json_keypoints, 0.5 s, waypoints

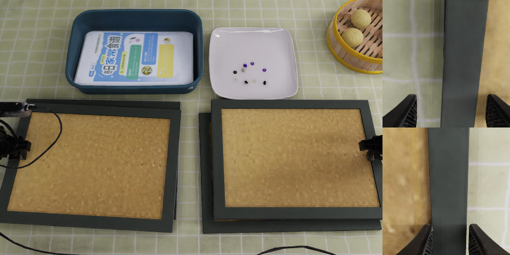R 319 -440 40, 7 3 -100, 2 -100 -3, 26. L 301 426 39, 10 -1 -100, 1 -100 1, 49. Camera 3 -7 866, 41 1 -91, 2 -100 0
{"right": {"points": [311.2, -444.1, 159.5, 318.8, -417.6, 40.6, 319.6, -463.1, 39.2]}, "left": {"points": [288.9, 426.9, 158.8, 300.7, 391.4, 39.6, 300.4, 460.7, 39.1]}}

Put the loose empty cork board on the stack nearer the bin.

{"right": {"points": [308.5, -434.9, 187.0, 316.0, -412.4, 69.0, 316.3, -432.3, 66.9]}, "left": {"points": [288.9, 426.8, 158.8, 300.8, 391.0, 39.6, 300.3, 461.1, 39.1]}}
